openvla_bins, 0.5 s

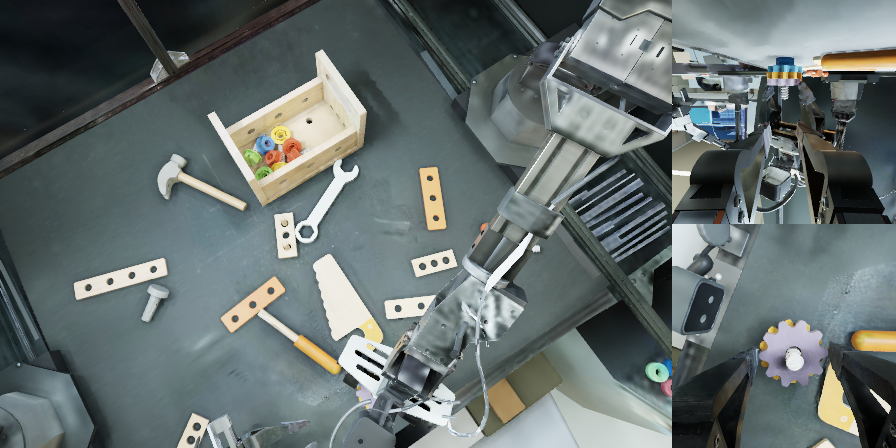R 57 246 627, -20 56 81, -85 -50 13, 54. L -40 287 583, 88 -39 26, -45 -87 22, 22. Camera 713, -1 -23 -97

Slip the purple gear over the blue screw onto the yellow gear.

128 126 120 128 128 128 255 128 128 128 128 128 128 95
